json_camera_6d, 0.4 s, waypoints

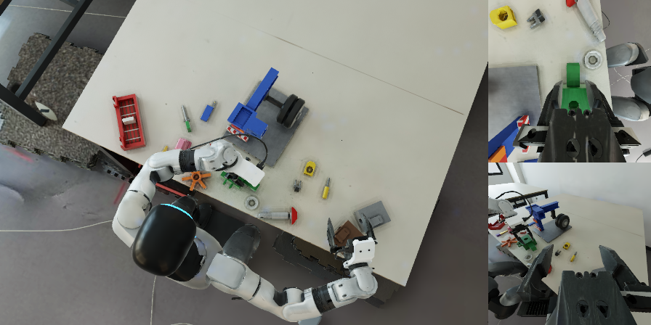R 268 150 1162, -14 -89 44, 99 -14 4, 84. L 9 51 1365, 41 47 78, -55 81 -20, 40. Camera 1398, 0 -23 -97
{"right": {"position": [0.268, 0.150, 1.162], "rotation": [-0.023, -0.438, -0.899, 0.989, -0.140, 0.043], "gripper": 0.084}, "left": {"position": [0.009, 0.051, 1.365], "rotation": [0.725, 0.350, -0.594, -0.554, 0.808, -0.201], "gripper": 0.040}}

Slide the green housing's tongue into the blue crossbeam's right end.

{"right": {"position": [0.268, 0.150, 1.162], "rotation": [-0.023, -0.439, -0.898, 0.989, -0.140, 0.043], "gripper": 0.084}, "left": {"position": [0.031, 0.074, 1.398], "rotation": [0.718, 0.353, -0.600, -0.560, 0.805, -0.197], "gripper": 0.040}}
